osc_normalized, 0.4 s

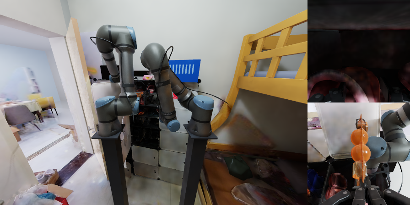R 279 107 190, 74 68 1, 4 -5 100, 3. L 652 209 212, 99 -12 -6, -12 -99 0, 60. Camera -562 6 387, 95 0 -30, 0 -100 0

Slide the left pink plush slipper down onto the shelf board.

[0.000, 0.000, 0.000, 0.000, 0.000, 0.000, 1.00, -0.142, 0.032, 0.018, 0.015, 0.127, -0.058, -0.37]
